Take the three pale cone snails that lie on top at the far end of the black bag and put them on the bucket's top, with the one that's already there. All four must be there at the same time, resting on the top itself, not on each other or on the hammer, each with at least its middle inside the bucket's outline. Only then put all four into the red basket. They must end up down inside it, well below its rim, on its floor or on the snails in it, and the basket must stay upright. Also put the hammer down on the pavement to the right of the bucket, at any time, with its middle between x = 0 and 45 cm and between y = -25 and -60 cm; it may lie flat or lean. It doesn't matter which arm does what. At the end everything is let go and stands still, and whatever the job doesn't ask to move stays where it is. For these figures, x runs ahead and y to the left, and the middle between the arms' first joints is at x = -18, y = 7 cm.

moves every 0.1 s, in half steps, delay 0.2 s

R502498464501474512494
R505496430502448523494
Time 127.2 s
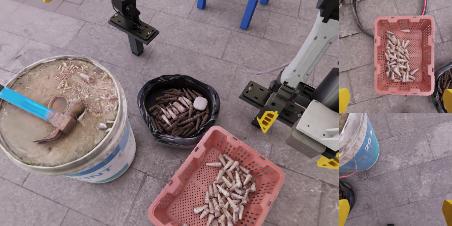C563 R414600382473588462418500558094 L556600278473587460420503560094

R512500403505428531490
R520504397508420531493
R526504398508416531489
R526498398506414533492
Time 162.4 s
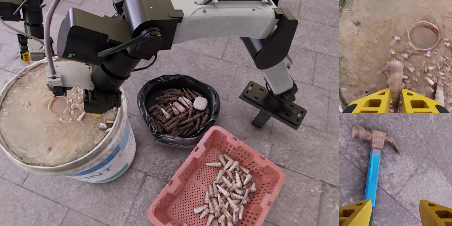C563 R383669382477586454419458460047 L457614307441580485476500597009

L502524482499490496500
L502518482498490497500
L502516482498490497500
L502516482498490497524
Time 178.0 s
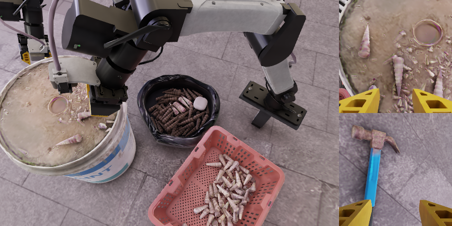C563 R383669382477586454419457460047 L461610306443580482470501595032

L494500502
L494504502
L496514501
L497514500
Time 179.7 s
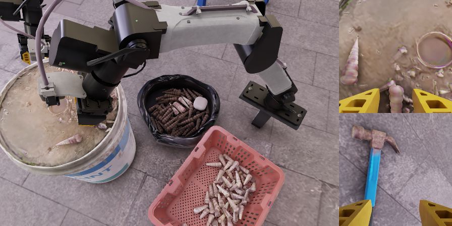C563 R383669382477586454419457460047 L452619305442579480469501595032

L502512499
L502512499
L502508499500500497495
L500504500502500499495
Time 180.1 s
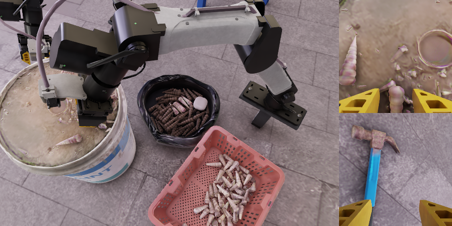C563 R383669382477586454419457460047 L452620305442579480469502595032

L500502500500500500490
L500502500500500500490
L500502500500500500490
L500500500500500500491
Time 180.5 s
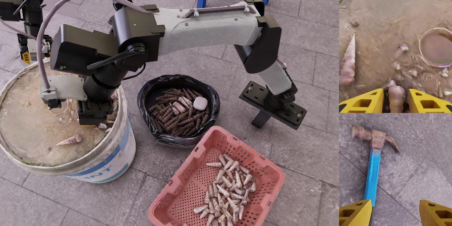C563 R383669382477586454419457460047 L452621305443580480469502595019

L500500500500500500492
L500500500500500500493
L500498500500500500495
L500498500500500500495
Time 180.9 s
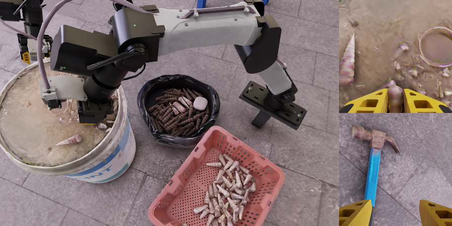C563 R383669382477586454419457460047 L452621305443580480469502595014

L500498500500500500505
hold
hold
hold
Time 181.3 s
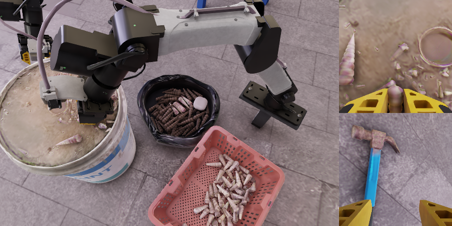C563 R383669382477586454419457460047 L452621305443580480469502595014

L506476501499500506500
L510452503498500511500
L526422509498502514500
L543394516497506517500
L577386494499504513500
L603394469502504506500
L623426435503502498500
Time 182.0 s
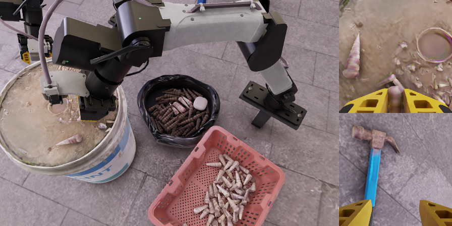C563 R383669382477586454419457460047 L456613306441578480469501595014

L631452409504498492500
L623464400501498494500
L607460399497500500500
L595480403495502503500
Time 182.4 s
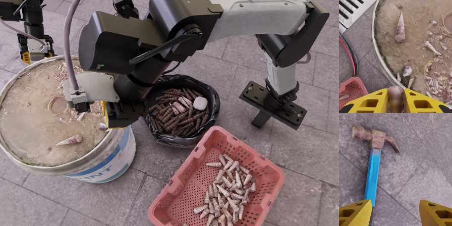C563 R383669382477586454419457460047 L476607291447582479463500593014

L588500406496502505500
L583542424499500506500
L582574439503500505500
L575602461508500501500
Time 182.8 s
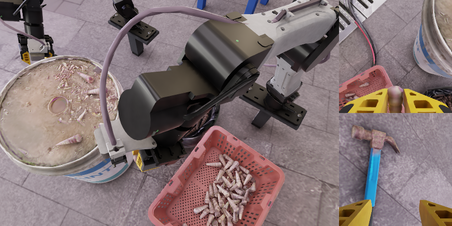C563 R383669382477586454419457460047 L490611272450583475457501591014

L565612471508500501500
L552620483510500503500
L545622490510500503500
L541622493511500502500
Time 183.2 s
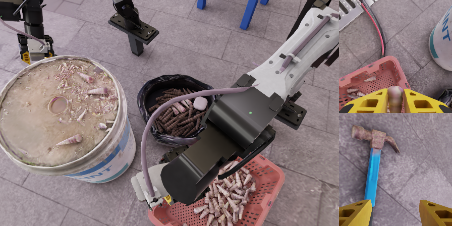C563 R383669382477586454419457460047 L501635263453585477453498588014

L539626492512498504500
L535640487513498501500
L536660489516496498500
L538666498517498496500
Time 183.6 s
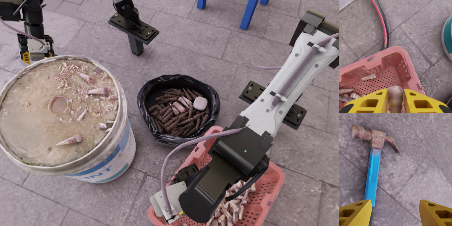C563 R383669382477586454419457460047 L506653260452585478451495587014

L536662506517498496500
L532642514517500496500
L527622520515502497500
L520592518510502497500
